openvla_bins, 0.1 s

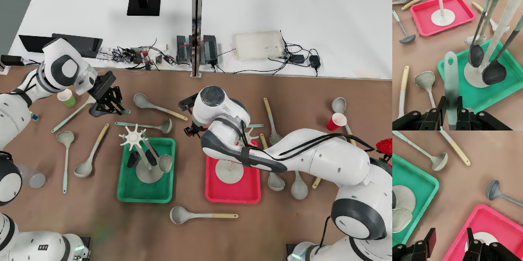R 9 1 1065, -10 28 95, 86 -45 23, 48. L -324 -84 1097, 47 60 65, -47 79 -40, 19. Camera 1267, 2 -42 -91

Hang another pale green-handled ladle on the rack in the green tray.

141 124 138 120 139 146 139 133 135 112 119 143 139 0
